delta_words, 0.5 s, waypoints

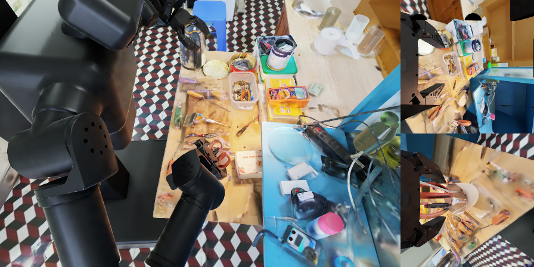R 63 784 373, 33 83 44, -52 -23 82, 104. L 28 648 856, 76 57 -31, -39 2 -92, 108. Camera 929, 0 85 52, 100 0 0

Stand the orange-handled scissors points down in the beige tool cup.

R right 9 down 13 near 3 tipaway 1 tipleft 3 open 4
